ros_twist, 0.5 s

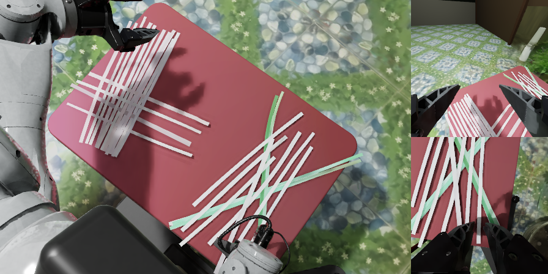R 168 -55 33, 18 4 -98, 19 -98 -1, 23. L 361 405 251, 76 -32 -57, -37 -93 3, 79. Camera 98 1 1040, 20 18 -96, 68 -74 0

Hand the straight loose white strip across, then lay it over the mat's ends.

right_twist: {linear: {x: 0.001, y: 0.000, z: -0.024}, angular: {x: 0.00, y: 0.00, z: 0.00}}
right_gripper: {position: 0.022}
left_twist: {linear: {x: 0.000, y: 0.000, z: 0.000}, angular: {x: 0.00, y: 0.00, z: 0.00}}
left_gripper: {position: 0.078}
